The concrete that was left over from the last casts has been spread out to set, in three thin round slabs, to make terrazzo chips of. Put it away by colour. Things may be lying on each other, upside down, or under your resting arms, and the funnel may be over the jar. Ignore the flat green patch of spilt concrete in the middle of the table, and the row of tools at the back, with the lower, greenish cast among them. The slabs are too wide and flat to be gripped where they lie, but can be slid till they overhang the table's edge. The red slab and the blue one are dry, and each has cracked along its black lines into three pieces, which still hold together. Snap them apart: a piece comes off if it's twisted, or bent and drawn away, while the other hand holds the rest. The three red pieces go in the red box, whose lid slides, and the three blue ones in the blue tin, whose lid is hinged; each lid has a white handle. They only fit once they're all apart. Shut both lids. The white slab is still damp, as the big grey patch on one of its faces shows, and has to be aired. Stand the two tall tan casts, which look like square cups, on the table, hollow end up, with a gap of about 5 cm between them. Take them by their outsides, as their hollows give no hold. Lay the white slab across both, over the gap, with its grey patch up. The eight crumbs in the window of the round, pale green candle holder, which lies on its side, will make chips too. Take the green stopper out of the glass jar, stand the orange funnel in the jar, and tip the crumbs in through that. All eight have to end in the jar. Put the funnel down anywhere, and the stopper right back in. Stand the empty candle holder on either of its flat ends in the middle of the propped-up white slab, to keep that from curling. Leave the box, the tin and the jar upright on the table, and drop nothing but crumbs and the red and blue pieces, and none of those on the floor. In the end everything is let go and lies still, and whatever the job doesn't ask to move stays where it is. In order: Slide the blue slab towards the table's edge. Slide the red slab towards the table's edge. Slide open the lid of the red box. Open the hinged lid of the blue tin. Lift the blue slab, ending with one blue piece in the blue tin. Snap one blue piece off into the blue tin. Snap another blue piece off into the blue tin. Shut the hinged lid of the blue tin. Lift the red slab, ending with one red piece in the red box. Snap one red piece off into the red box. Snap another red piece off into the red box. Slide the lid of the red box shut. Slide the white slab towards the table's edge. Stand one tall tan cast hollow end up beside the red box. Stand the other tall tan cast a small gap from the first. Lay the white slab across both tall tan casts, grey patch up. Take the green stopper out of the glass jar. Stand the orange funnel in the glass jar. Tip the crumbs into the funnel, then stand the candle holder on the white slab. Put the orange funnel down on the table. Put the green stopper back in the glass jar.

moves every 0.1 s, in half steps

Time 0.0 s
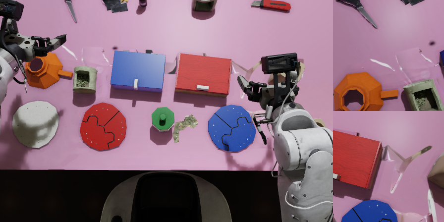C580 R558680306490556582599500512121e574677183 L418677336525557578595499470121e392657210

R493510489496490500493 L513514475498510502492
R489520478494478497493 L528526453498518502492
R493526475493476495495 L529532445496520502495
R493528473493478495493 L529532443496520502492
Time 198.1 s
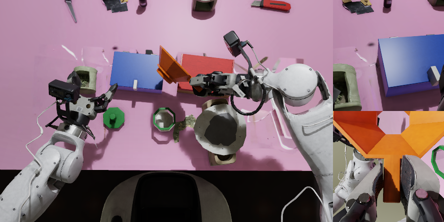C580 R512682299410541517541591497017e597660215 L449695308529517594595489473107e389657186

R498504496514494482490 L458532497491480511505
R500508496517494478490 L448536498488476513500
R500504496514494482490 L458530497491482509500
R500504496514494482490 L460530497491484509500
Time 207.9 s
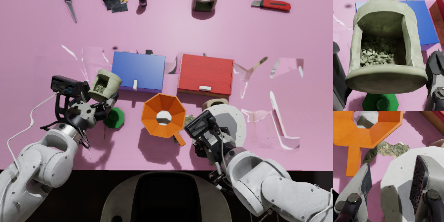C580 R518696271456571555578500562042e616646200 L455693298540545580592474469079e381650186

R550480532498492496500 L538480483491514489490
R569476547499494494500 L549474480492518487490
R546482534 L529480491497510492490
R546482534500496496500 L529484489497510492490
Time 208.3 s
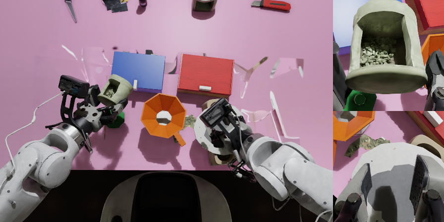C580 R527694276455573551575500566042e620638200 L463691294550547572586466462079e381649187

R552482533498492496500 L541490481492516487490
R571478547499494494500 L551488476490520485490
R545484532 L529492489495510491490e510510503
R546482534500498496500 L529494489495510491490e512514503
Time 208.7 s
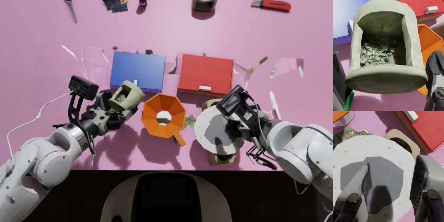C580 R537691282454576547571500570042e623632199 L470691289561547563579457456079e382650189

R552482533498492496500 L540494483491514489490
R571478547499494494500 L549492478490516485490
R546484532 L532492488495510489490
R545482532500496496500 L530496487493512491490
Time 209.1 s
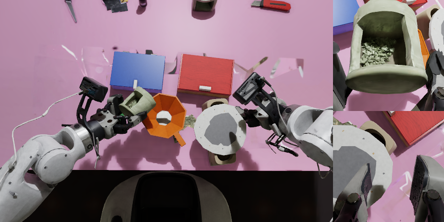C580 R547688287454578543567499574042e624628199 L477691285570547554571448452079e384652190

R551482530497492496500 L541496481489516489490
R569476545498494496500 L551492478490518485490
R545482532 L533492490495510489490
R545484532498498496500 L534494488493510491490
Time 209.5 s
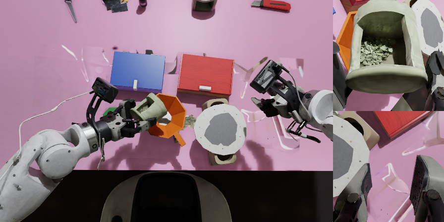C580 R556686293454580538564499577042e624627201 L485690280579545543562440449079e386654193

R549482530497494496500 L541494481491514489490
R554478539498496496500 L543494479492516487490
R543482531500496498500 L534494488493512489490
R522488519 L531494490493510491490
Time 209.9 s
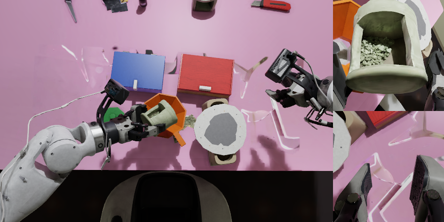C580 R565683298455582535560500580042e624628203 L492690276585542532552433448079e388657195

R507492511 L529494489493508491490
R500496504 L526494489495508491490
R500496502 L521494492497506492490
R500496502 L519494494497506494490
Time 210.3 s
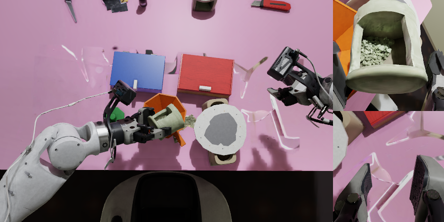C580 R566683298455582535560499580042e624628204 L496690274588539526547428448079e390658197

R500496502 L517494494497506496490
R500496502 L517492496499504494490
R498496502 L517492496499504494490
R498496502 L517494496497504496490
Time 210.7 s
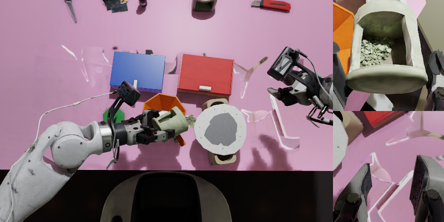C580 R566683298455582535560499580042e624628204 L499690272590537522543426448079e392659198

R500496502 L510494499
R500496502 L506494503
L504494502
L504494502
L504494502
L504494502
L504494502
L504494502
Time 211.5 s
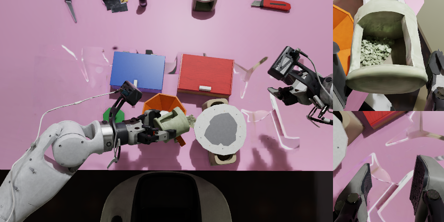C580 R566683299454582535561499580042e624628204 L499690272591537521542426448079e392660199

L504496502
hold
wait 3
L500502502487496492490
L500506504472494484490
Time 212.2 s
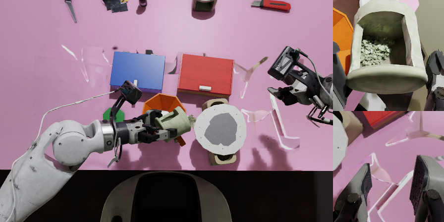C580 R566683299454582535560499580042e624628204 L500689272592534520539420454078e393660199

L497514508466492484490
L497516510465492486490
L497512508466492484490
L497510510466490484490
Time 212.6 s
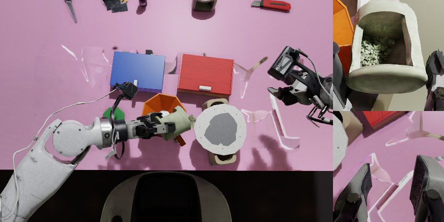C580 R566683299454582535560499580042e624628204 L500691273595527517530407477078e396662199

L495508511466490484490
L495506509466492484490
L495502509466492484490
L495500509466492484490
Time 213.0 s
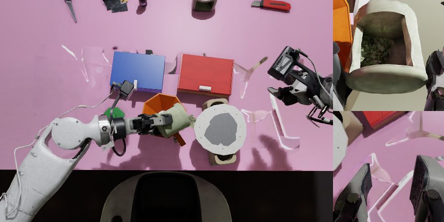C580 R566683299454582535560499580042e624628204 L500692276597519517519402503078e399664198

L495500509464492483490
L495502509463492485490
L493500509466492484490
L493496511466490484490
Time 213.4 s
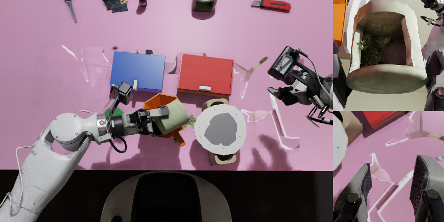C580 R566683299454582535560499580042e624628204 L499691278597513519507404528078e402666198

L493498511466490484490
L493496509466492484490
L493498509468492484490
L493498509470492484490
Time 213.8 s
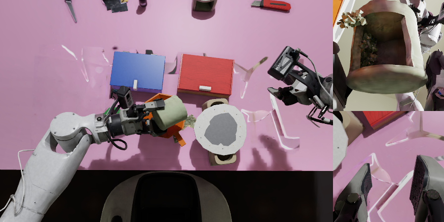C580 R566683299454582535560499580042e624628204 L498690280597506523494414550078e405668196

L493502507473494487490
L493504507477494489490
L493502507479494489490
L495502505479494489490
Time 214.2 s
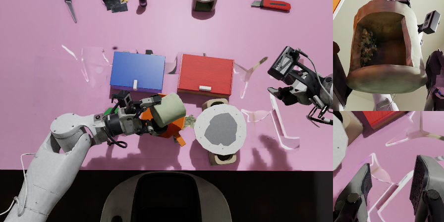C580 R566683299454582535560499580042e624628204 L497690282596503527484424563078e408669195

L495502505477494489490
L493504505477494489490
L493504507479494489490
L493504507479494489490
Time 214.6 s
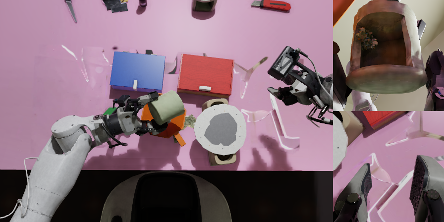C580 R566683299454582535560499580042e624628204 L496691284595500531476436573078e410670193

L493502505479494489490
L493504505477494489490
L493506505477496489490
L493506505479494489490
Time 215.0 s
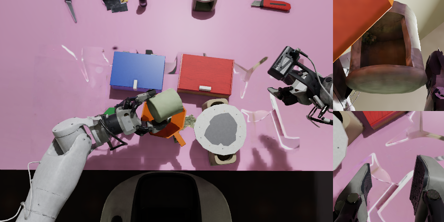C580 R566683299454582535560499580042e624628204 L495691286594498535469450581078e413671191

L493506505479494489490e526508485
L494506503479494487490e526506485
L493504505479494487490
L493506505477494489490
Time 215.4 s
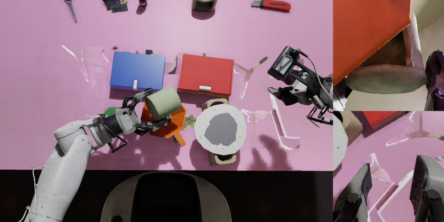C580 R566683299454582535560499580042e624628204 L494693287592497539462466586078e417672189

L493506505479494489490
L494504503479494489490
L496502502487496492490
Le494498497
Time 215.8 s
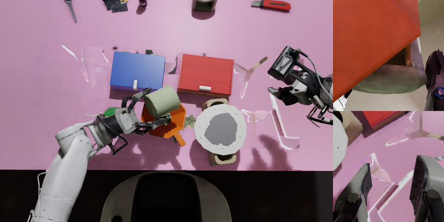C580 R566683299454582535560499580042e624628204 L493694288590497543457478588078e420672187

L498496498e488498501
L500500496
hold
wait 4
L500470498499504510490
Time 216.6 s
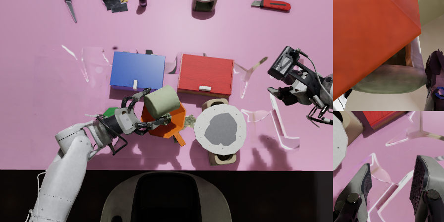C580 R566683299454582535560499580042e624628204 L493693288591498542458478588078e419672187

L504444497495508522490
L502450498497510528490
L504476497494510532490e472494515
L506494499492510535490e467494526
